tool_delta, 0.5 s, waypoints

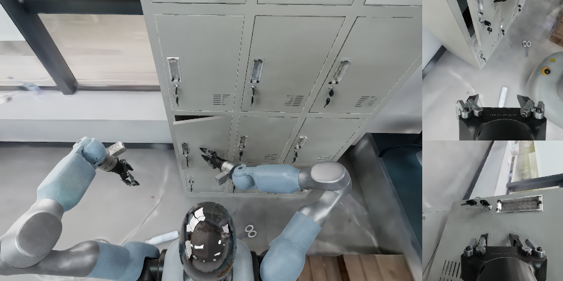R -44 1066 655, -63 39 67, -18 -92 36, 44. L -334 988 477, 26 96 14, 50 -1 -87, 81. Camera 1778, 0 83 56, 100 0 0

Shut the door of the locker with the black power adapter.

R490522511499499500500 L500500500500500500501
